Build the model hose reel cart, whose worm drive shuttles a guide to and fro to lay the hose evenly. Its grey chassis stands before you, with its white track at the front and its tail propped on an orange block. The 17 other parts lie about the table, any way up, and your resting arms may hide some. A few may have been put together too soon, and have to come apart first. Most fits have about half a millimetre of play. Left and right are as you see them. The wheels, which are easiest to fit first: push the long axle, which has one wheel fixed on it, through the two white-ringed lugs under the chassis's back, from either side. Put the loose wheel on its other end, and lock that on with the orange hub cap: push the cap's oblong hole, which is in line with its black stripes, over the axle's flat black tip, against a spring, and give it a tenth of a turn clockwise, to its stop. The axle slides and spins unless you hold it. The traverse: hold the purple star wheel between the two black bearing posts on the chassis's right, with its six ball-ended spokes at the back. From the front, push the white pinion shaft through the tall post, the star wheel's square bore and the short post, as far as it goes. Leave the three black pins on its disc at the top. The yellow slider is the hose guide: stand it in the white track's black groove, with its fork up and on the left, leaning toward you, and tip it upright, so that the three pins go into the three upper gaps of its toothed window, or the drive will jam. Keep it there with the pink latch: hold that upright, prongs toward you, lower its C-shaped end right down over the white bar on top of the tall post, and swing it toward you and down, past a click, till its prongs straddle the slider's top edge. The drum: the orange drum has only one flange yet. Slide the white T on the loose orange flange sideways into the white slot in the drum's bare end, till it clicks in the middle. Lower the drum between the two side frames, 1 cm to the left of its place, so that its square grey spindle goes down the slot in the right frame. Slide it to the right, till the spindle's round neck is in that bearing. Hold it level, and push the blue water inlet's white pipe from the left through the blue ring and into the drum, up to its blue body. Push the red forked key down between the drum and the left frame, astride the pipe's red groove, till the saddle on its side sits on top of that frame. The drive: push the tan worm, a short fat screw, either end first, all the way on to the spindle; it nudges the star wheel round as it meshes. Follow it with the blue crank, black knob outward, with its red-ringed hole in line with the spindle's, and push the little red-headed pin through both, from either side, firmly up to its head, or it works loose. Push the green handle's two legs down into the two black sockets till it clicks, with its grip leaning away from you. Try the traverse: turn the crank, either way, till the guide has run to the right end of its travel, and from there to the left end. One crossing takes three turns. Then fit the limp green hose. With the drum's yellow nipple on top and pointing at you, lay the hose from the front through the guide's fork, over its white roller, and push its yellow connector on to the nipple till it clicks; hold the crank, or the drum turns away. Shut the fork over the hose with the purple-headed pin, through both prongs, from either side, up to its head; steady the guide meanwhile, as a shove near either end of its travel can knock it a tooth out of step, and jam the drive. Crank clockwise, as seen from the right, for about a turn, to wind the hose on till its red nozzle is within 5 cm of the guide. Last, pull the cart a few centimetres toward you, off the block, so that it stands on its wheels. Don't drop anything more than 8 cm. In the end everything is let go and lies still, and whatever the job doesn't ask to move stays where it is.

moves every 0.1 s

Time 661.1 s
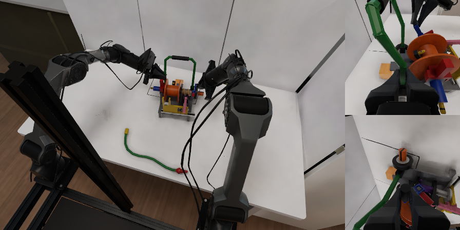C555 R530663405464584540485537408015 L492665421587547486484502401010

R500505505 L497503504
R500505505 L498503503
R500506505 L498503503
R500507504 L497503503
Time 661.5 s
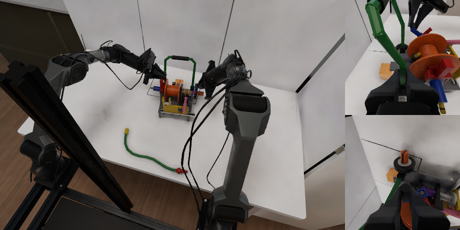C555 R530665407464584539485536408015 L492665421587547486484502401010

R500507504498500501490 L497503503
R500507504 L498503503
R499505502 L497503503
R499505501 L497503503
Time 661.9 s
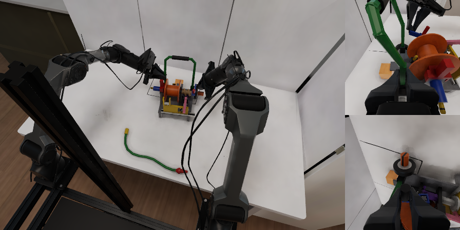C555 R530667409463585539485535408015 L492665421587547486484502401010

R499506501 L498503503
R499508501 L497503504
R499509502 L497503504
R499507501 L498503503
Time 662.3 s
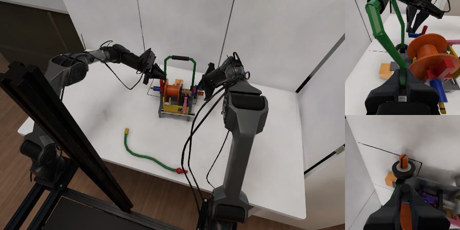C555 R530670409464585538484534407015 L492665421587547486484502401009

R499507500 L498503503
R499507500 L497503503
R499509499499499501490 L497503503
R499511499 L498503503
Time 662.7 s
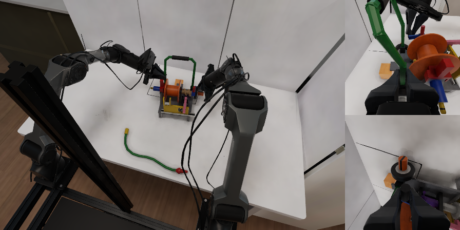C555 R530672409463585538485534407015 L492665421587547486484502401009

R499509499 L497503503
R498508498 L498503503
R499508497 L497503503
R498509497 L497503503
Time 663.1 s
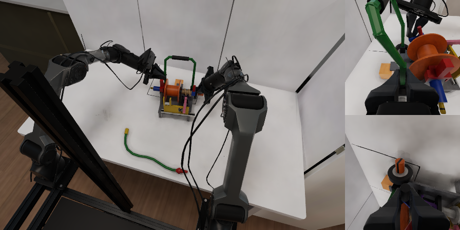C555 R530674408463585537485534407015 L492665421587547486484502401009

R498509497 L498503503
R499507498 L498503503
R498506497 L498503503
R498507496 L497503503
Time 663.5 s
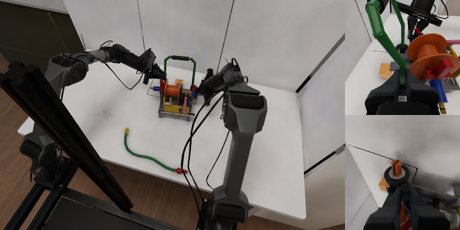C555 R530676407463585537485534407015 L492665421587547486484502401009

R498507495 L497503504
R498506495 L497503503
R498505495 L498503503
R498505493 L498503503
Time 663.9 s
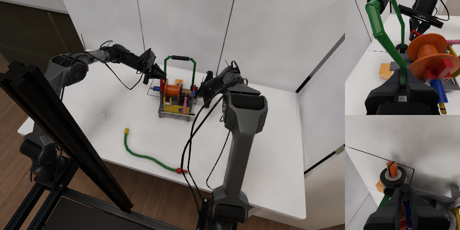C555 R529678405463585537484534407015 L492665421587547486484502401009

R498506492 L497503503
R497506492 L497503503
R497505491 L497503503
R497505490 L498503503
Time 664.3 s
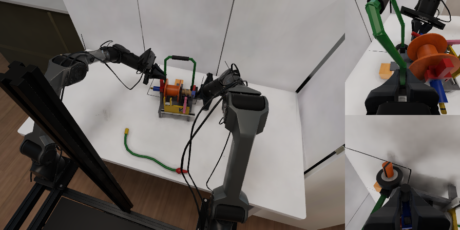C555 R529679403463585538483534408015 L492665421587547486484502401009

R497505489499498500490 L497503503
R497504489 L497503503
R497502489 L498503503
R497502488 L498503503
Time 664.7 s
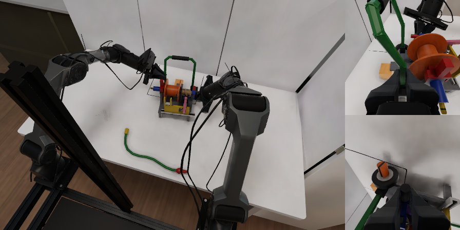C555 R529679401463585538483534407015 L492665421587547486484502401009

R496501488 L497503503
R496500488 L497503504
R496499489 L497503503
R496498489 L498503503
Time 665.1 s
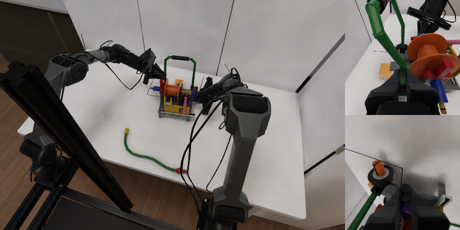C555 R528679398463585538483534407015 L492665421587547486484502401009

R496497489 L497503504
R496496489 L497503503
R496495490 L497503503
R496494490 L497503503
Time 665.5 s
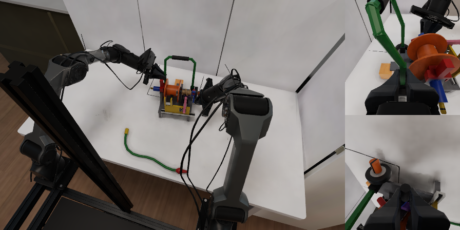C555 R528678395463585538483534407015 L492665421587547486484502401009

R496493490 L497503503
R496492491 L498503503
R497491492 L498503503
R497490493 L497503503
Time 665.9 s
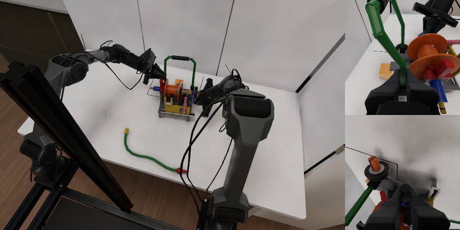C555 R528676394463585538484534407015 L492665421587547486484502401009

R497489494 L497503503
R497488494 L497503504
R497490495 L497503503
R497490496 L498503503
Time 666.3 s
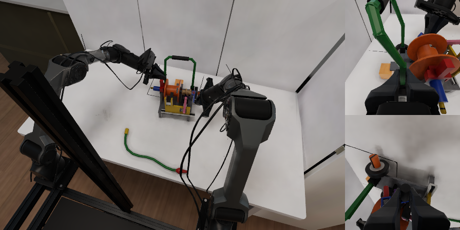C555 R528674392464585538484534407015 L492665421587547486484502401009

R497489497 L498503503
R497487497 L497503504
R497485498 L497503504
R498487499 L498503503
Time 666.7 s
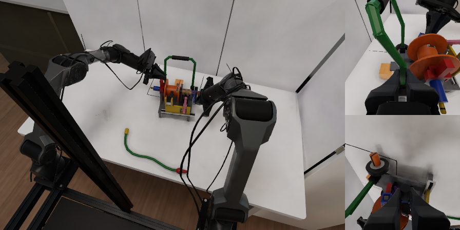C555 R527672392463585537484534407015 L492665421587547486484502401009

R498487500 L498503503
R498486501501499501490 L497502504
R498484502 L497503503
R498483503 L498503503
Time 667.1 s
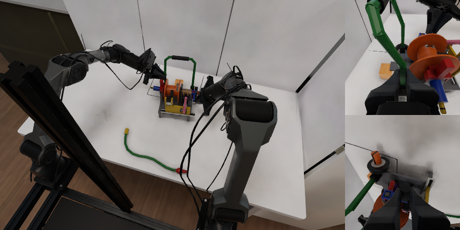C555 R527671391463585537484534407015 L492665421587547486484502401009

R498485503 L497503503
R498484504 L497503503
R498483505 L497503503
R498482506 L497503503
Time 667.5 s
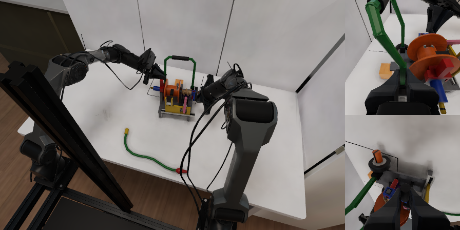C555 R527669392463586536485533407015 L492665421587547486484502401009

R499481508 L498503503
R499483507 L497503504
R499484508 L497503503
R499484510503500501490 L498503503
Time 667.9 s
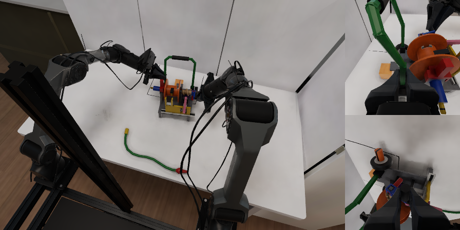C555 R528667392463586535486532406015 L492665421587547486484502401009

R500484512503500501490 L498503503
R500484512 L497503503
R501486514 L497503504
R501488514 L497503504
